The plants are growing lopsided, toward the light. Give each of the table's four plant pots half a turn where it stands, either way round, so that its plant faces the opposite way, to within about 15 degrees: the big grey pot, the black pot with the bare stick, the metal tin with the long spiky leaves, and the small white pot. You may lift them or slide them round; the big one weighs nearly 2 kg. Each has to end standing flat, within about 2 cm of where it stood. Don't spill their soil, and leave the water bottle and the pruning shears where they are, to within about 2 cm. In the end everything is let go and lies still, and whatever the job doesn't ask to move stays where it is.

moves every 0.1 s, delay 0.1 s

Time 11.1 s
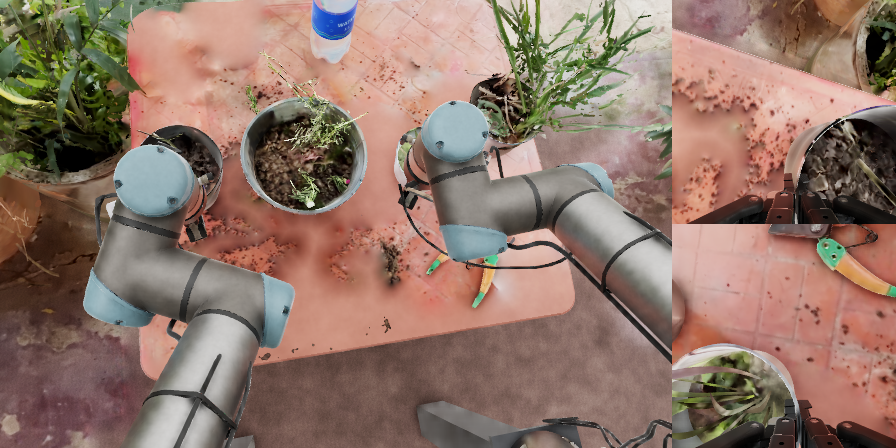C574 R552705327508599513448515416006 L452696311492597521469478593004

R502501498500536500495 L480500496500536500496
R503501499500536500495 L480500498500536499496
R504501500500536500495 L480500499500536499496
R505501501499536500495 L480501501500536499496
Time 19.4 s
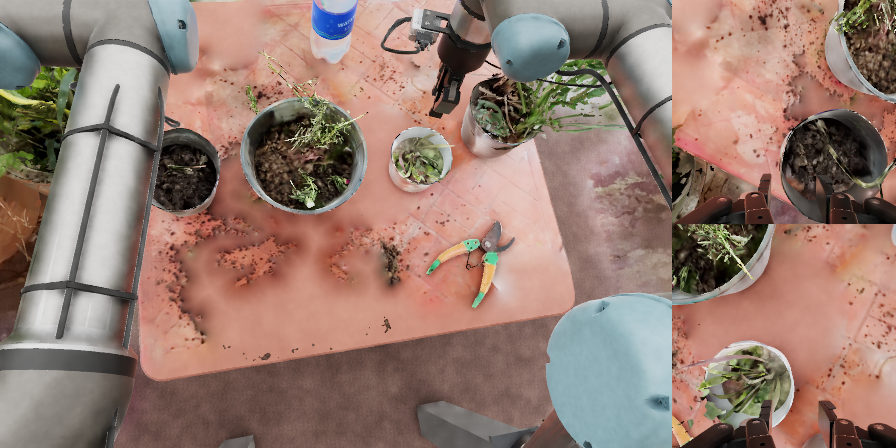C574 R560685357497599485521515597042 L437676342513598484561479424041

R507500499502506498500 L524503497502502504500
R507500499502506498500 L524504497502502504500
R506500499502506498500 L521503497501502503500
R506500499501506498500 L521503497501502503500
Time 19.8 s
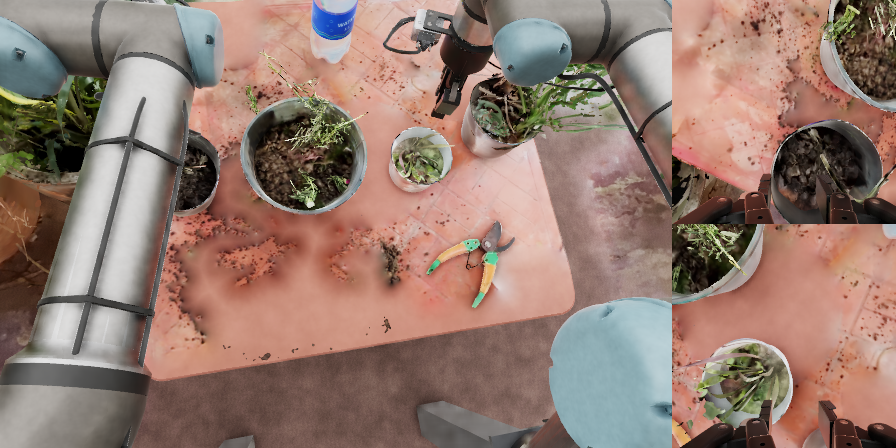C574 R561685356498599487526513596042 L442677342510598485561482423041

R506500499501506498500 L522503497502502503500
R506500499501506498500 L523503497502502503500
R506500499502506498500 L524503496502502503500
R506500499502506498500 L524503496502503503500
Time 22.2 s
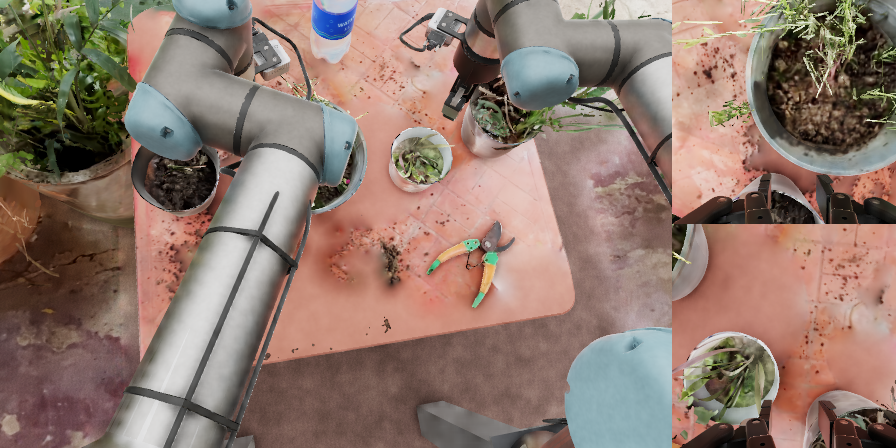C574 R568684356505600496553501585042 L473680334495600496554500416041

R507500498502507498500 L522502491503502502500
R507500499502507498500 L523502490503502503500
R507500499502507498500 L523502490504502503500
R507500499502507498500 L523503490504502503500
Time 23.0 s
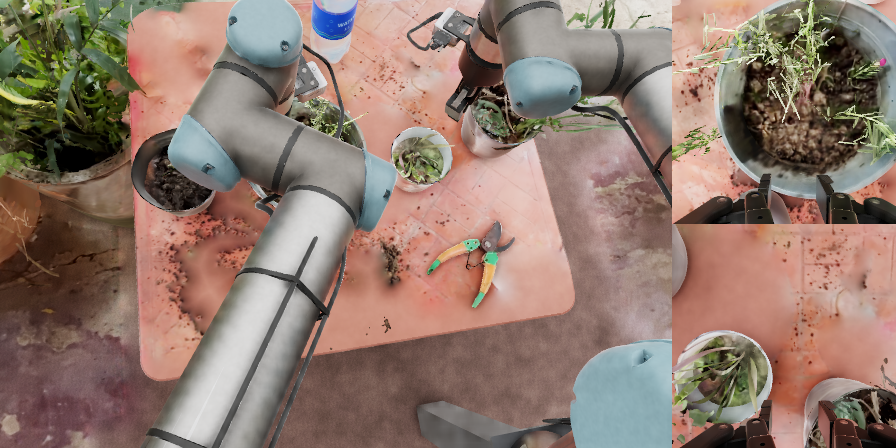C574 R571684355507600498562497578042 L484680330491600502551506414041

R506499498503507498500 L521503488504502502500
R507500498503507498500 L522502488504502502500
R507500498503507498500 L522502488504502502500
R506500499502506499500 L519502490503502502500
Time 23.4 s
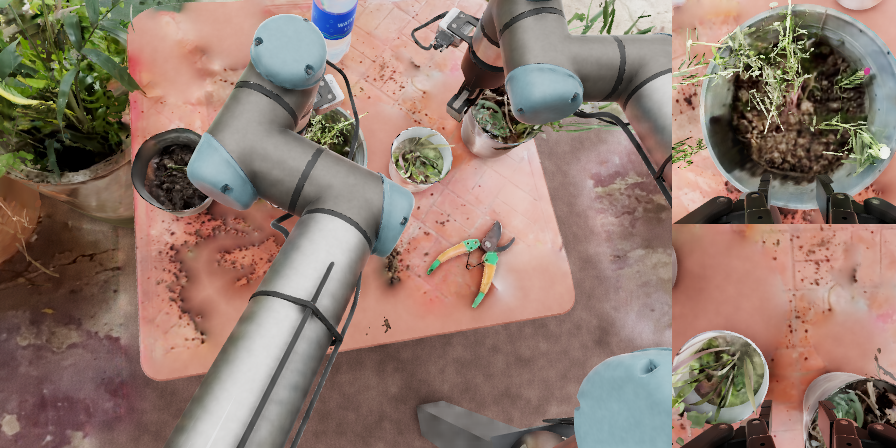C574 R572684355508600501566494575042 L489681327490599506549510413041

R506500499502507499500 L519502489504502501500
R506499499502507499500 L518503489504502501500
R506499498502507499500 L519503488504502501500
R507499498502507498500 L520503487504502501500
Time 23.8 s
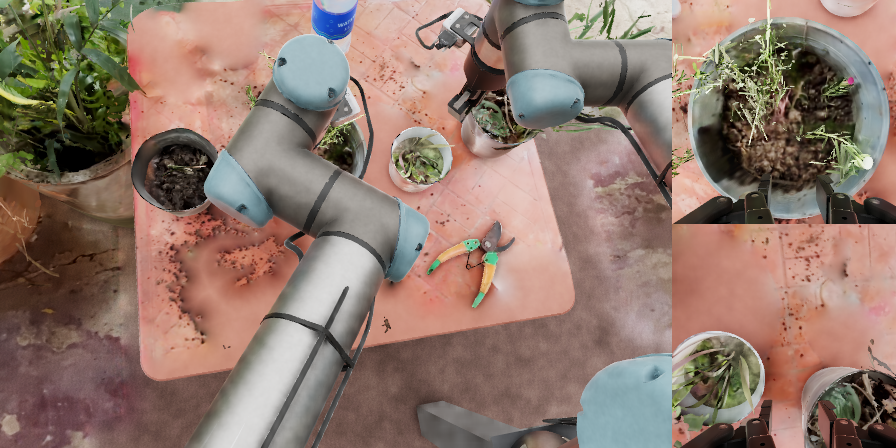C574 R573683355509600502570492571042 L493681325489599509547514413041

R507499498503507498500 L520503486504502502500
R507499498503507498500 L521503486504502502500
R506500498502506499500 L517502489503502501500
R506500498502506499500 L517502488504502501500
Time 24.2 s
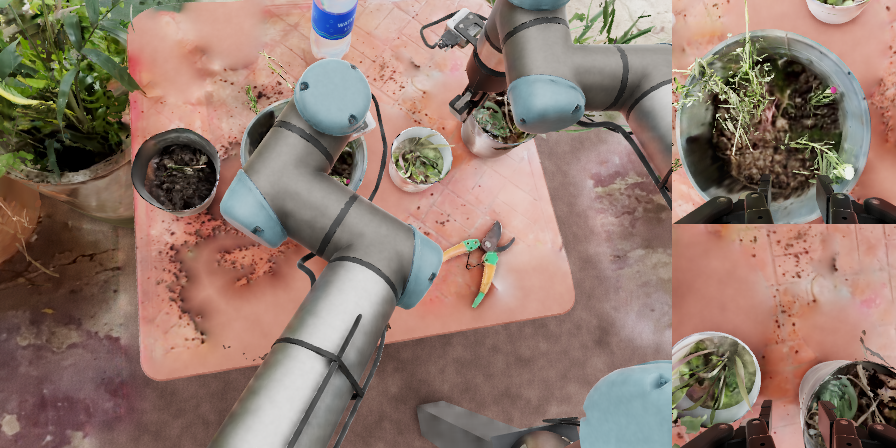C574 R575683354511599504574489566042 L498681322488598513546517413041

R506500498502507499500 L516502488504502501500
R506500498503507499500 L517502487504502501500
R506499498503507499500 L518503486504502501500
R506499498503507499500 L517503486504502501500
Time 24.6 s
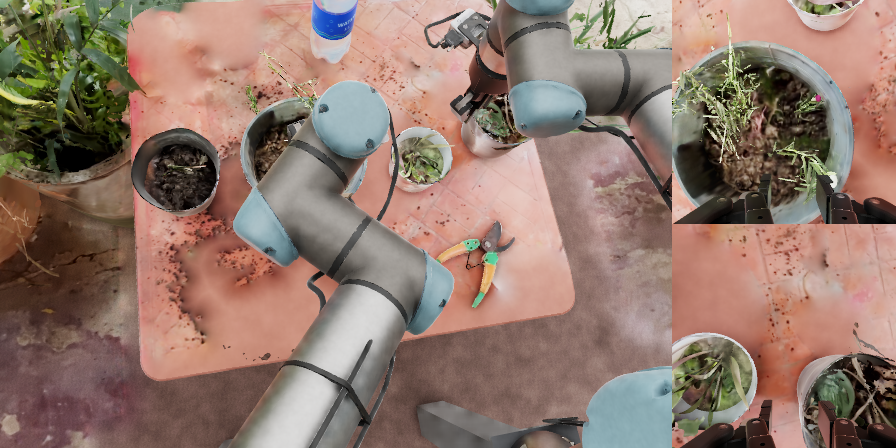C574 R576683354512599505577487562042 L502682319487598516544520413041

R506499498503507499500 L516503487504501501500
R506499498502506499500 L515502488504501501500
R506500498502506499500 L513502489503501500500
R505500498502505499500 L512502489503501500500
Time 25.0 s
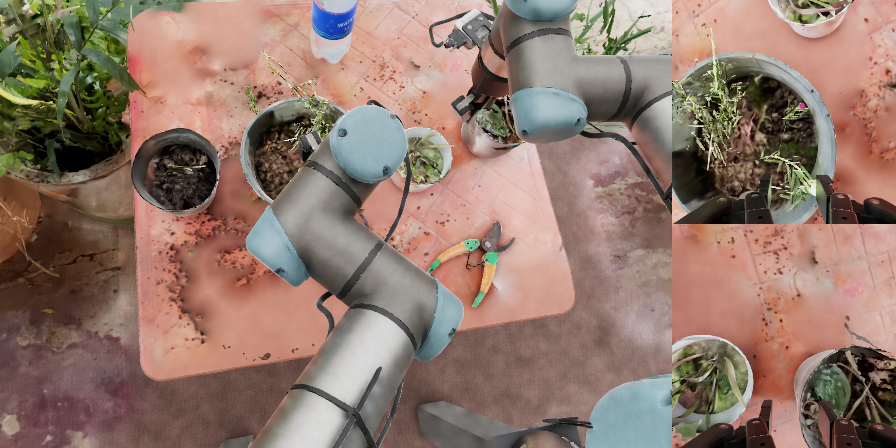C574 R577683353513599507580485558042 L506682316487597520543524413041

R505500498502505499500 L511502490503501500500
R504500498502504499500 L510502491
R504500498501504499500 L509502492502501500500
R504500499501503499500 L508502493
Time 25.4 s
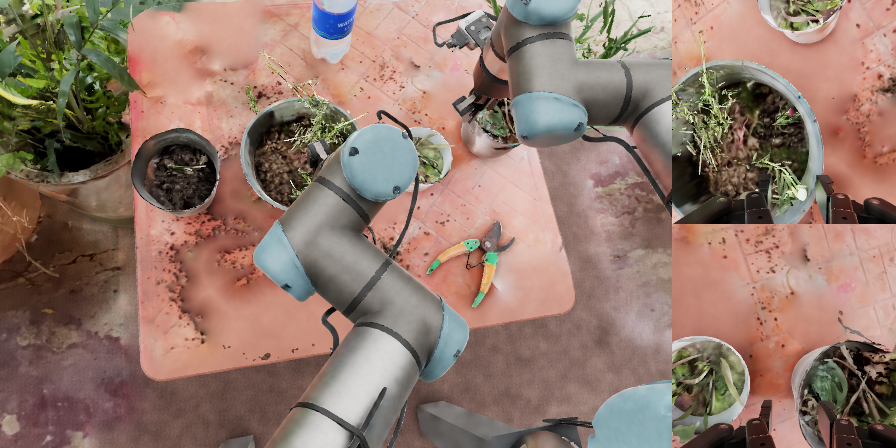C574 R578682353514599508582484554042 L509682314487597522542525413041

R503500499501503499500 L507502493502501500500
R503500499 L506501494
R503500499501503500500 L505501494
R502500499 L505501495502501500500
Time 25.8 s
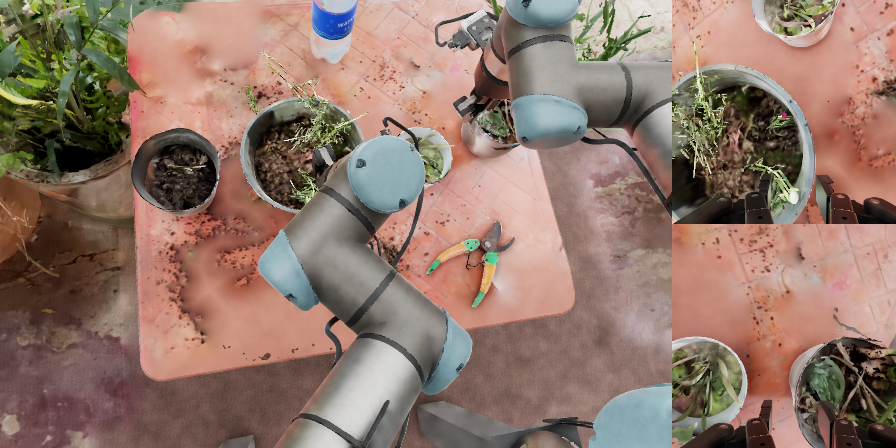C574 R579682353515599508584483552042 L510682312487596523542527413041

R502500499 L504501495
R502500499 L504502496
R502500499501502500500 L503502496
L503502496
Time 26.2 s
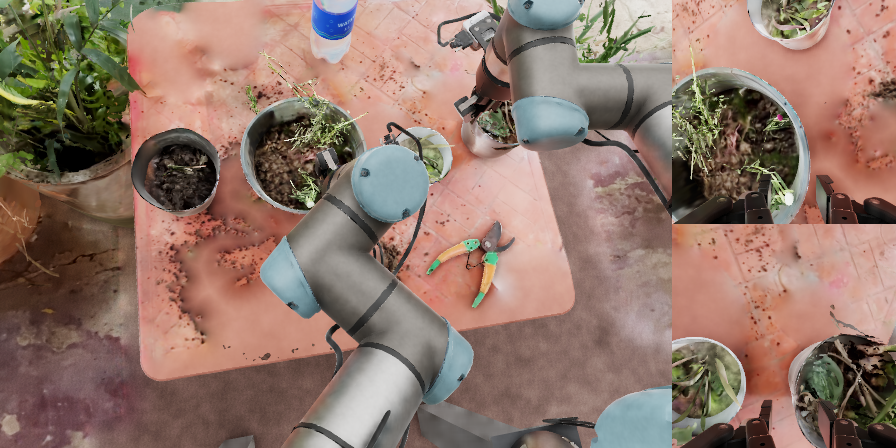C574 R579682353515598508585483550042 L511682311487596525541528413041

L503501497
L503501497501500501500
L503501497
R501499500500501499500 L503501497
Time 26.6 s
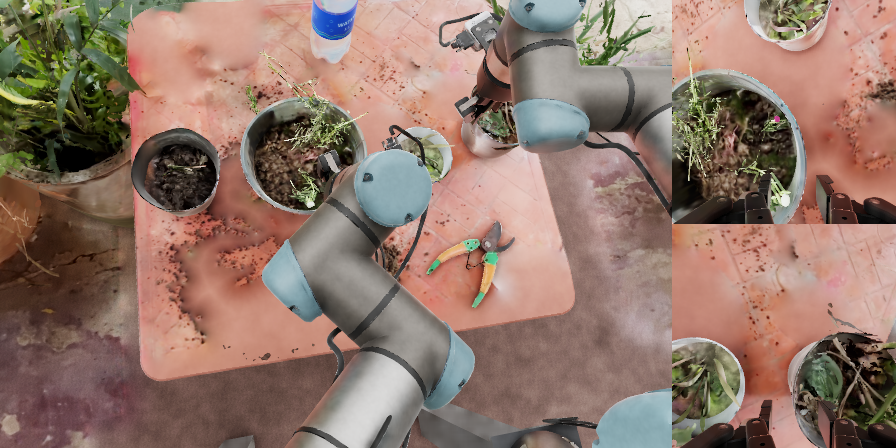C574 R580682352515598509585482549042 L512682311487596525541528413041

L503501496
L503502496501501500500
R500500500500501500500 L503502496
R500499500 L503502497
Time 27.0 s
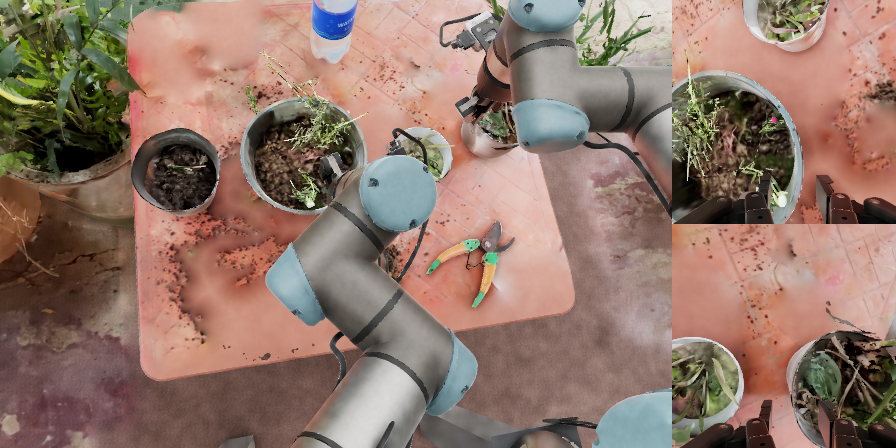C574 R580682352516598509585482549042 L513683310487596526541529413041

L502501498
L501501498
hold
hold
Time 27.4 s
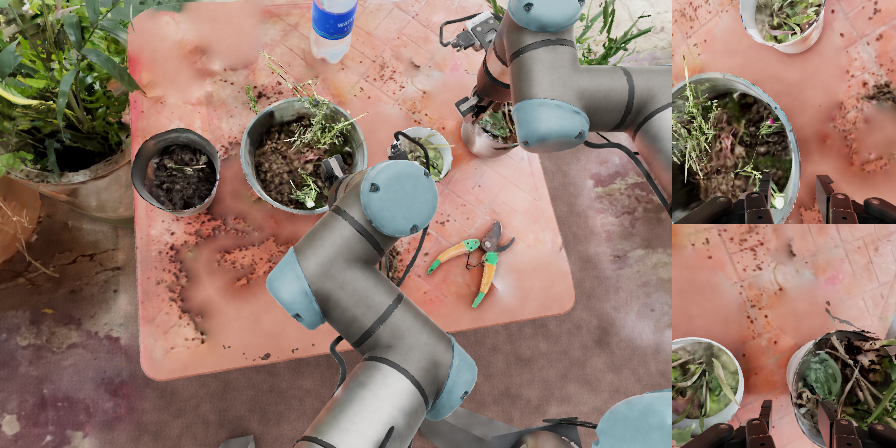C574 R580682352516598509586482548042 L513683309487596526540529413041

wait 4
R501506501 L500506502
R503512502501501500500 L499511504
R504517502 L498517505
R505523502 L497522506
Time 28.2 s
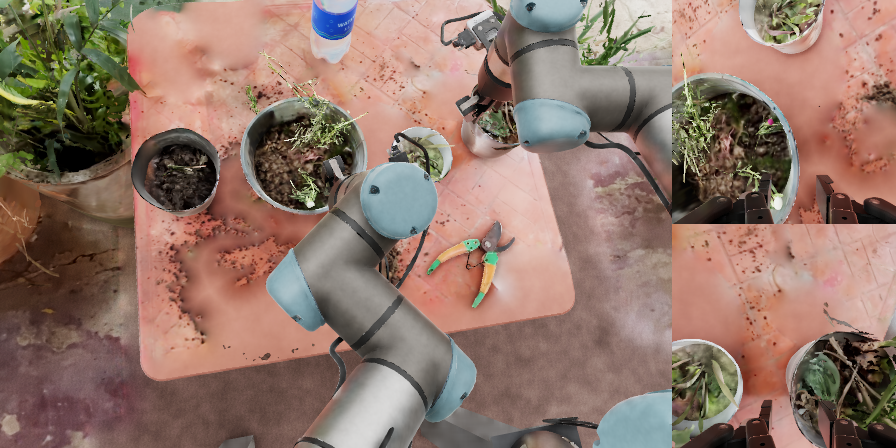C574 R580683353516598510586482548042 L513684310487596527540530413041

R505525502 L496524507
R505525502 L496525507
R504526502 L496526507
R504527501 L496526506
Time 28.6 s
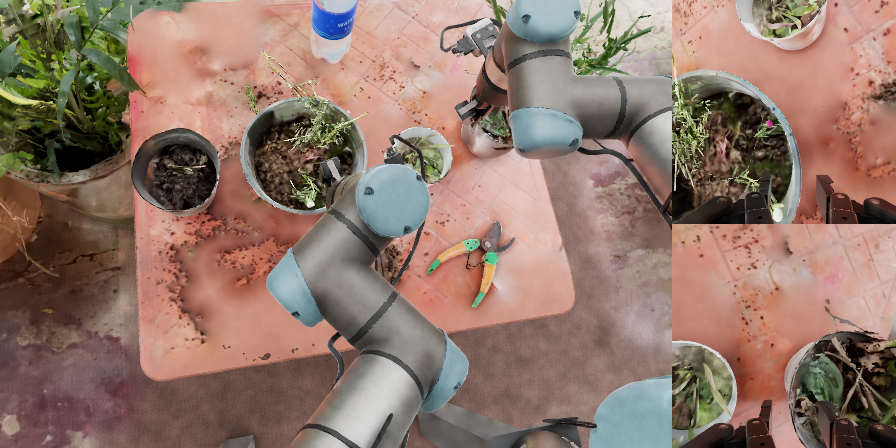C574 R581688354516598510586481547042 L513689311487596527540530413041

R504527501 L497526506
R504526501 L497524506
R503524501 L497523505
R503522501 L497521505
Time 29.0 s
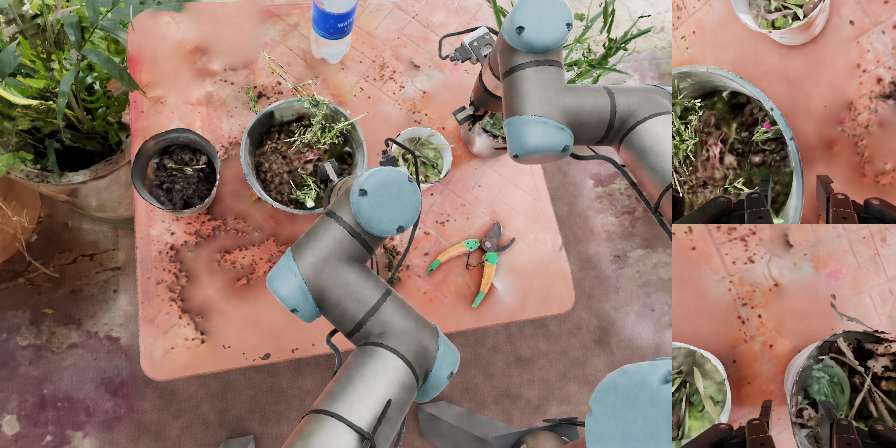C574 R582694354516598510586481547042 L512695313487596527540530413041

R502521500 L497519504
R502519500 L497518504
R502518500 L498516503
R502516500 L498515503
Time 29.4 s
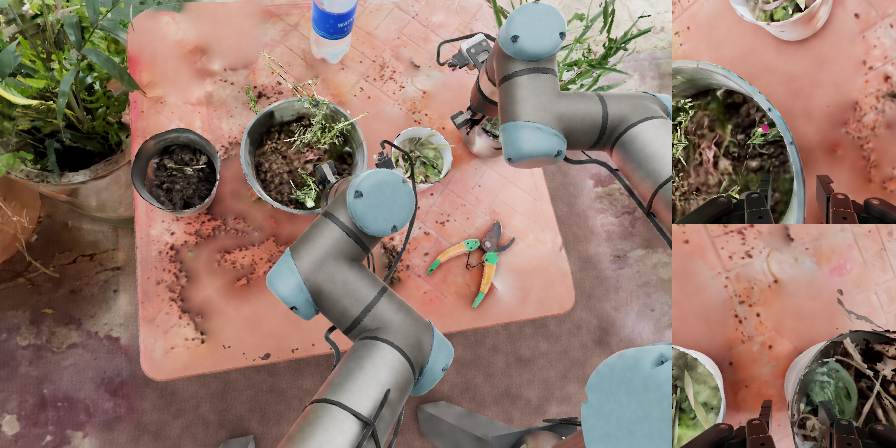C574 R583698354516598510586481547042 L511699314487596527540530413041

R502515500 L498514503
R502513500 L498512503
R501511499 L498510502
R501507499499500500460 L499506501500500500460
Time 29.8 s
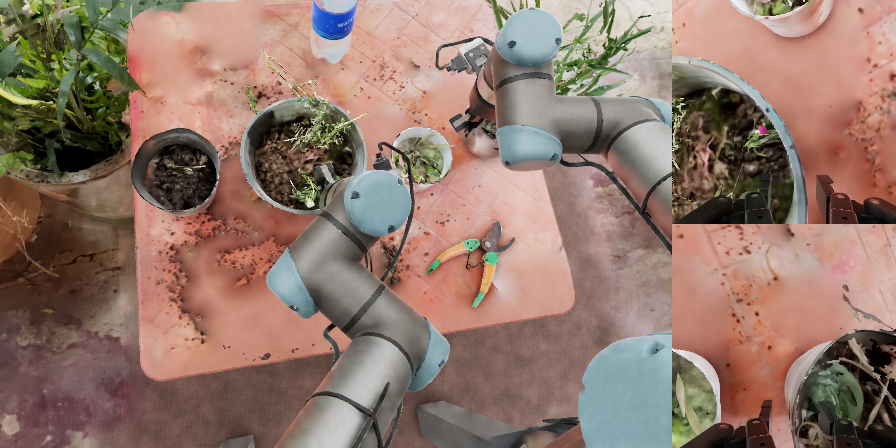C574 R583701355516598510586481547042 L511702314487596527540530413041

R500503499499500500460 L499502501500500500460
R500499499499500500460 L499498500500500500460
R500497499 L499496500
R500494500499500500470 L499494500500500500470
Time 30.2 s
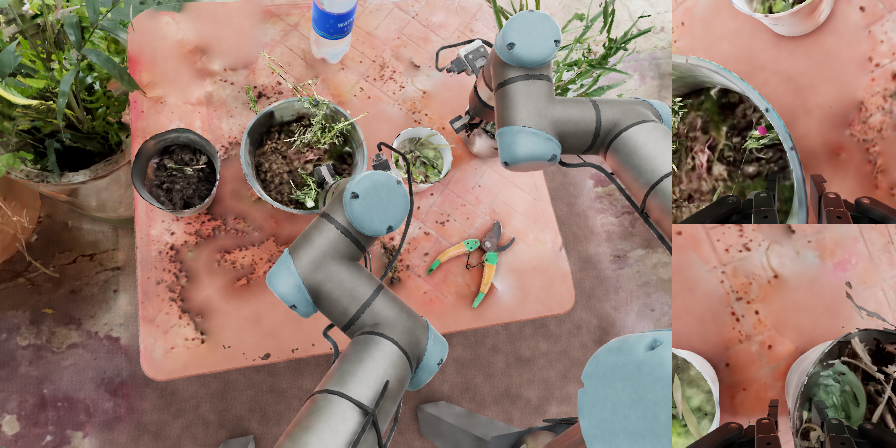C574 R584701354516598509586482547016 L511702315487595527540530413017

R500493500500500500485 L499492500500500500483
R500492500 L500491501500500500493
R500491501 L500490502500500499493
R500492501 L501489503501500499493
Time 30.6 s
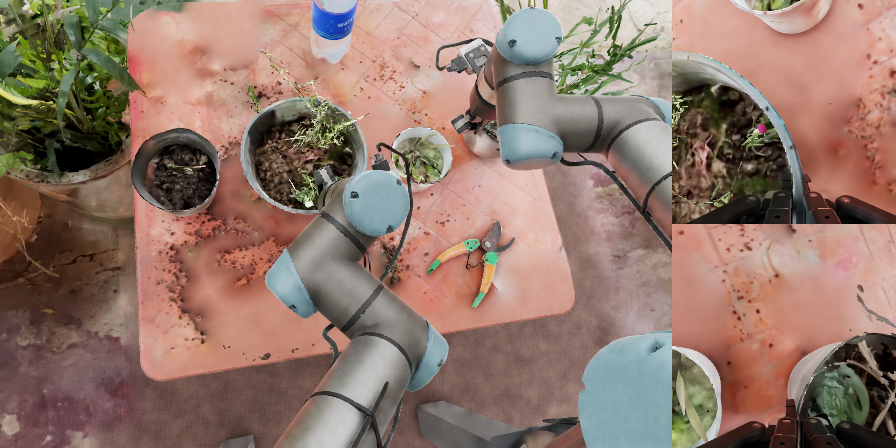C574 R583700354516598509586482547004 L511701314487596526540529413007

R500492501 L501490503
R500494501 L501491503
R500495501 L501492503
R500496501 L501494503
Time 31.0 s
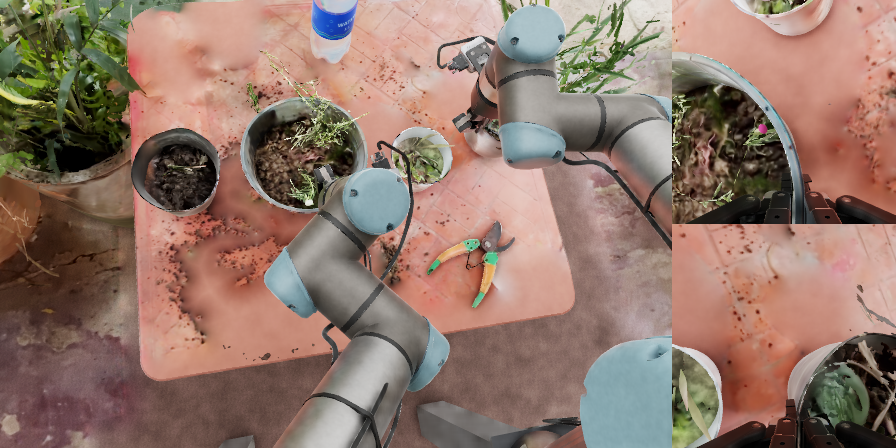C574 R583699354516598509586482547004 L511700314487596526540529413008

R500497501 L501495503
R500498501 L501495503
L501496502
L500498502
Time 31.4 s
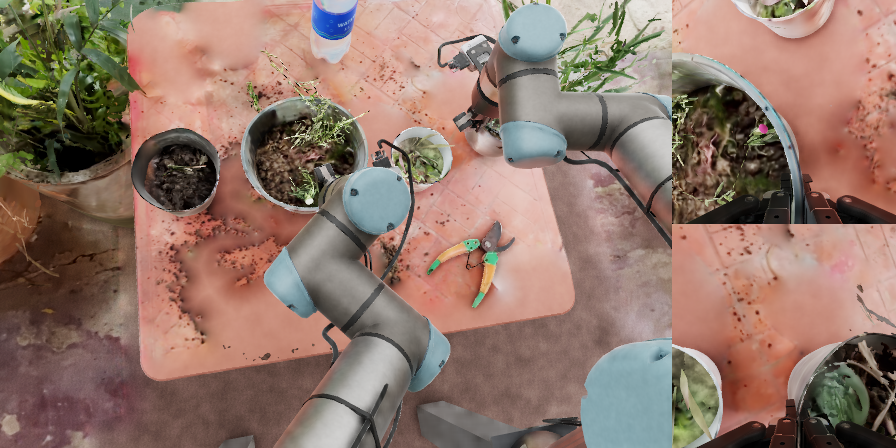C574 R583698354516598509586482547004 L511699314488596527540529413010

hold
hold
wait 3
R502501497500493500497 L505501502499492500490
R504501494500485500497 L510501504499485500490
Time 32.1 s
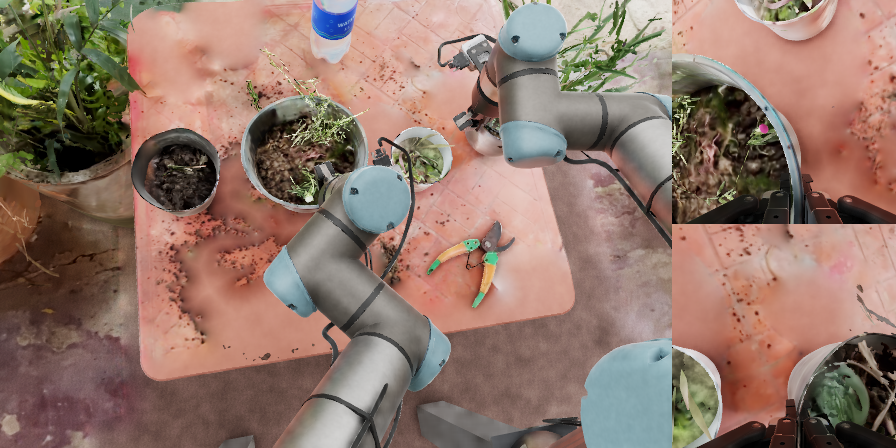C574 R584698355516598510586482547004 L511698315488595527541530414010

R505501492500484500497 L512501504499483500490
R506501490499479500497 L515502506499479501490
R508500489499476500497 L516502508499476501490
R507500490500479500497 L514502508500479501490
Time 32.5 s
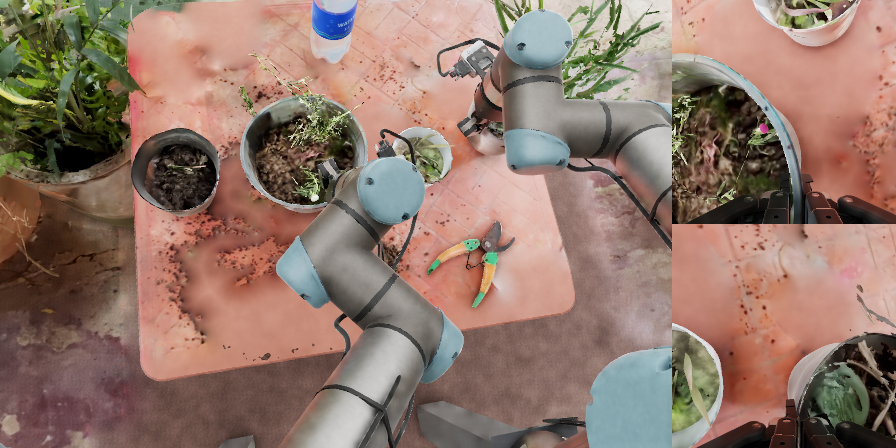C574 R585698353514598512578482560004 L514698317484596525554529421010

R508500490500477500497 L515502510500477501490
R509501490500475500497 L515501511500475501490
R508501492500478500497 L513501510500478500490
R510501492500476500497 L514501512499476500490
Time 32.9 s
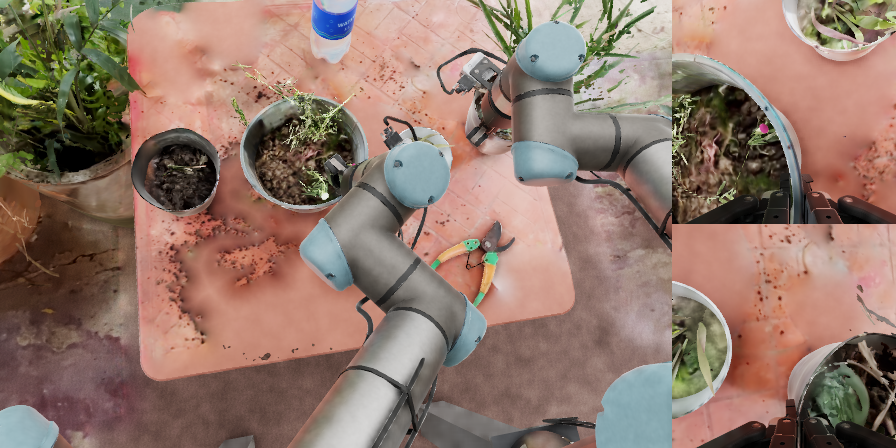C574 R587698351512598514565481574004 L517698319479595521568530433010

R511501492500475500497 L513501513499475500490
R509501493500478500497 L512502511499478500490
R510501493500477500497 L511502513499477500490
R511501493500476500497 L510502514499475501490
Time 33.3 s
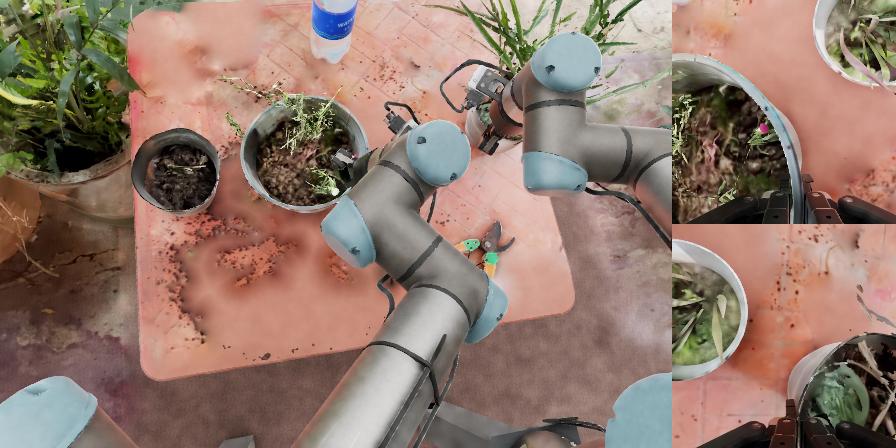C574 R589698349509598516549481585004 L521698322476596517580529447011

R510500494500479500497 L508502513499478501490
R511500494500477500497 L508502515499477501490
R512500494500475500497 L508502516499475501490
R511501495500478500497 L506502514499478500490
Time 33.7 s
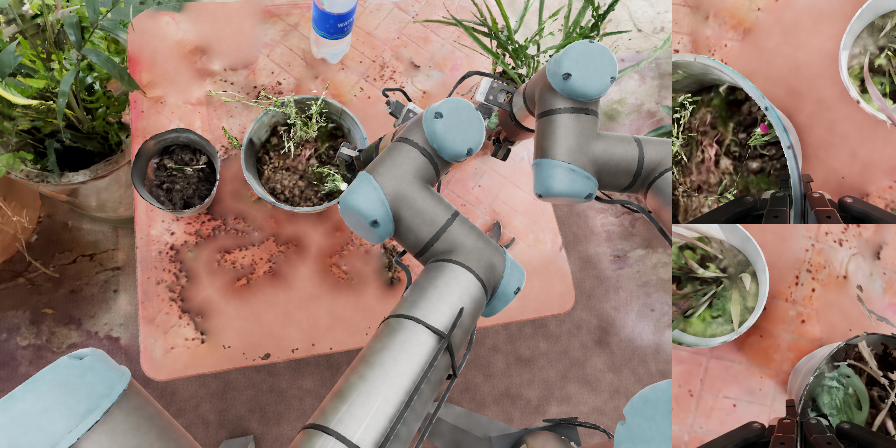C574 R592698348506598518533481593004 L523697326473596512588529463011

R512501496500476500497 L506502515499476500490
R513501496500475500497 L505502517499475500490
R511501497500478500497 L504502515499478500490
R512500498500477500497 L503502516499477501490
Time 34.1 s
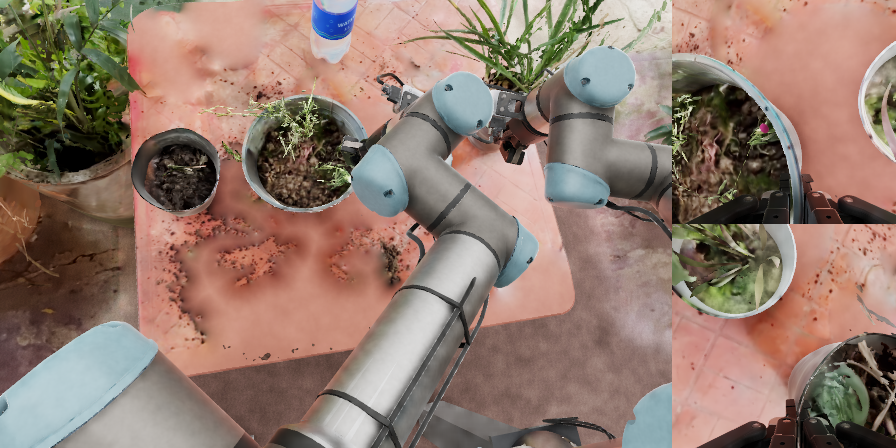C574 R595698347502598519513481597004 L524697331472596506594529482011

R513500499499476500497 L502502517499475501490
R511500499499478501497 L501502515499478501490
R512501499499477501497 L500502516499476501490
R513500500500475501497 L499502517499475500490
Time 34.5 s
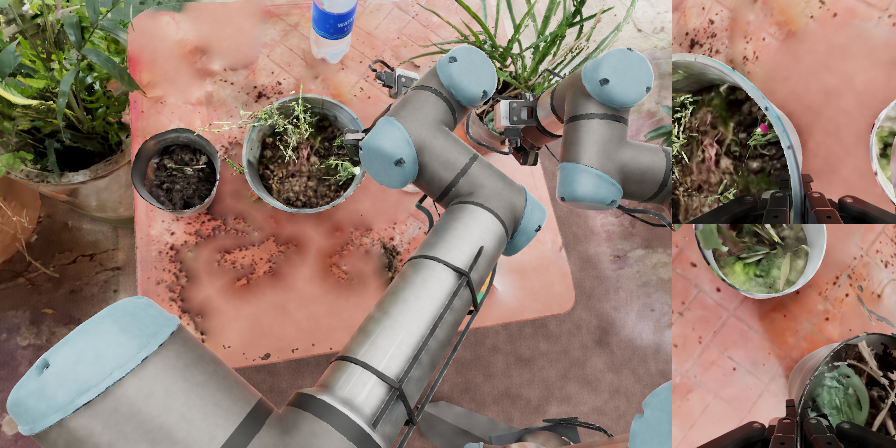C574 R597698347499598518495482598004 L525697335471596501596529500011

R511500501500478500497 L499503515499478500490
R512500502500477500497 L497503516499476500490
R512500503500475500497 L496503517499475500490
R511500503500478500497 L496503515499478500490
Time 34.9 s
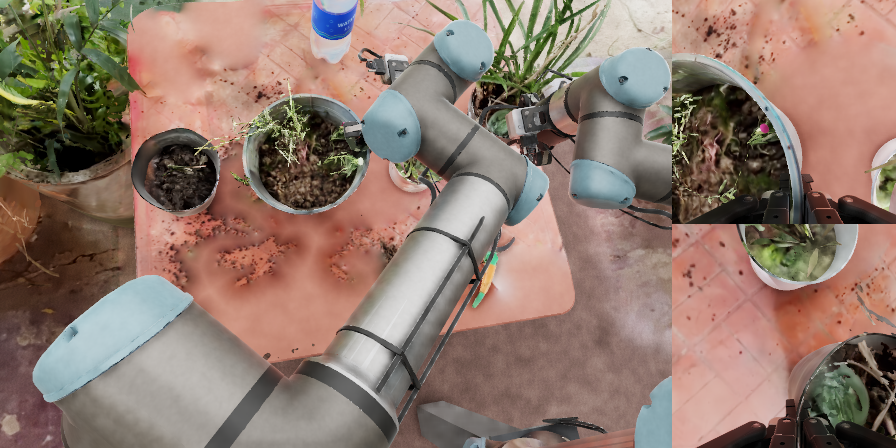C574 R600698347495598518476482595004 L525697339471596495594529518011

R512501504500477501497 L495502516499477501490
R512501505500475501497 L494502516499475501490
R510501505500478501497 L494502514499478501490
R511501506500477501497 L492502515499476500490
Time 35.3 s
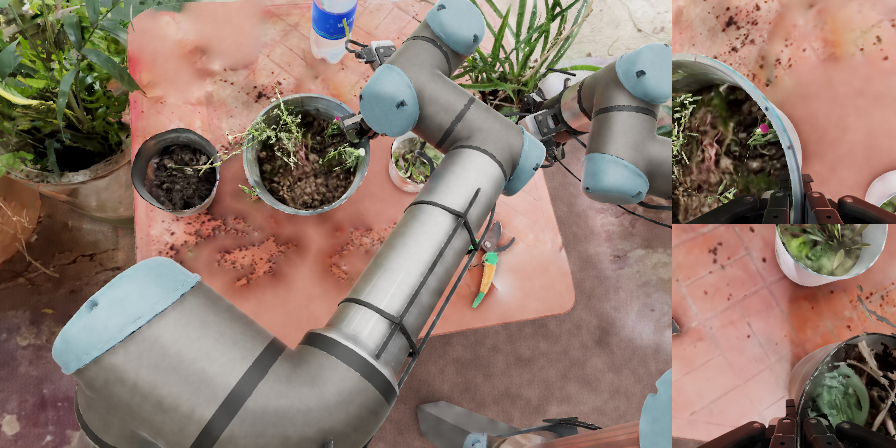C574 R603698348492598517458482589004 L524697344473596490588529537011

R511501506500476500497 L491502515499475500490
R510501506500478500497 L492502513499478500490
R510501507500477500497 L490502513498476500490
R510501508499475501497 L489503514498475500490
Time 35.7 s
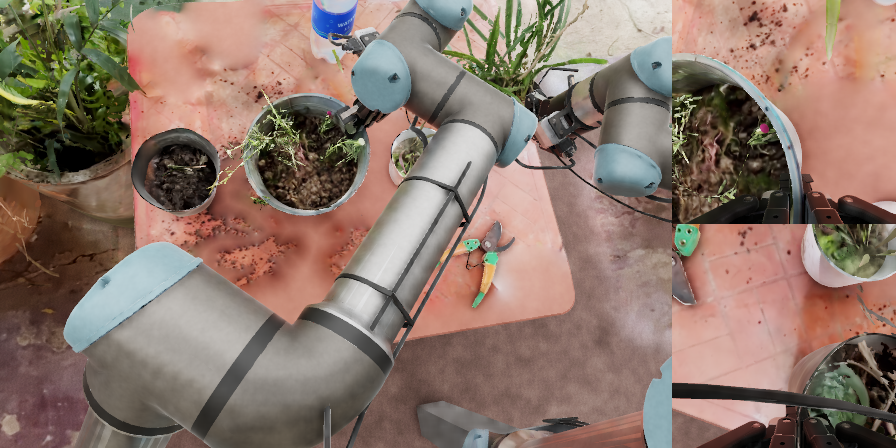C574 R606698349489598515442481579004 L522697348476596485580529553011

R508501507499478501497 L489503511498478500490
R508501508499477501497 L488503512499476500490
R508501509500476501497 L486502512499475500490
R507501508500478501497 L488502510499478500490
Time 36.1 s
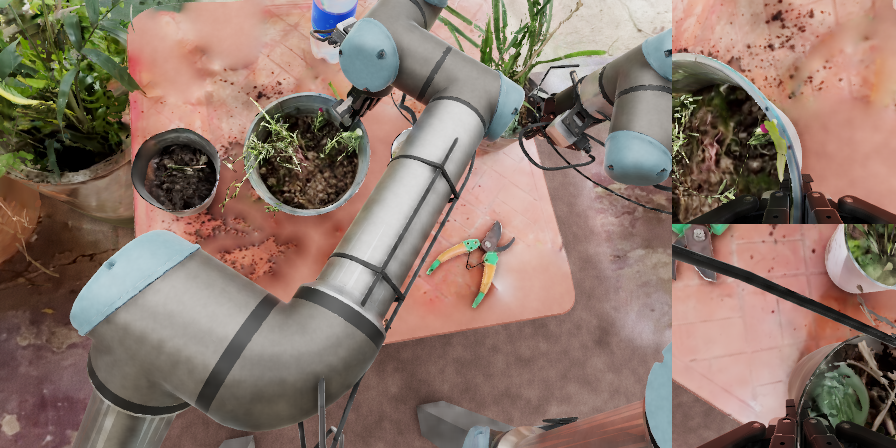C574 R608698351486598512428482567004 L519697352479596480568529567011

R507501509500477500497 L486502510499477500490
R507501510500475500497 L485502510498475500490
R506501509500478500497 L486502508498478500490
R506502511500476501497 L484502507498476500490
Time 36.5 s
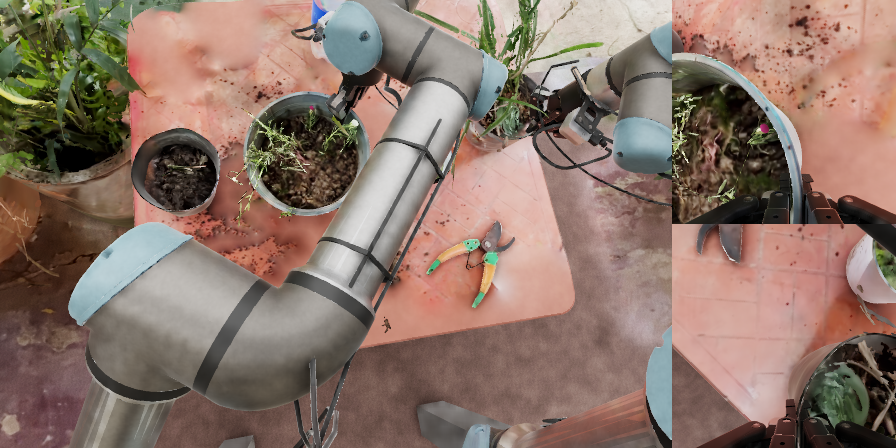C574 R610698354484598509416482551004 L516697355484596477554528579011

R506502511499475501497 L483502507498475500490
R505502510499478501497 L485502505499478500490
R504501511499477501497 L483502505499476500490
R504501512500476501497 L482502505499475500490
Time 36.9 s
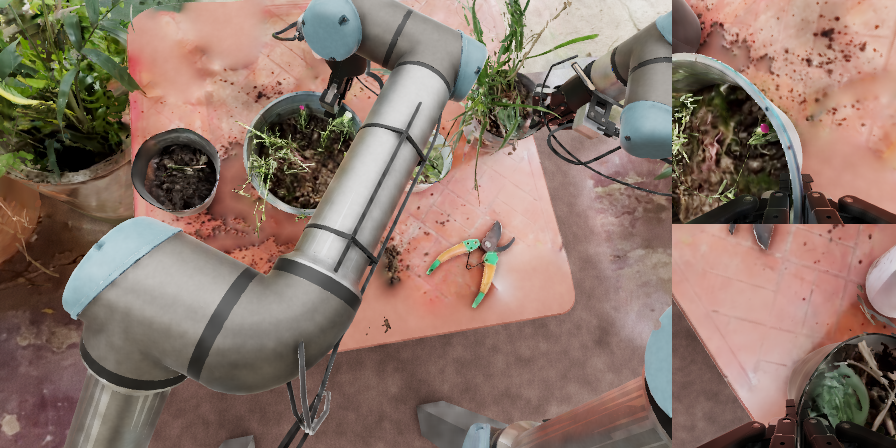C574 R611698356483598506408482534004 L512697357489596474538528588011

R503501511500478501497 L484503504498478500490
R503501512500477501497 L482503503498476500490
R502502513500476500497 L481503502498475500490
R501502511500478500497 L483502501498478500490
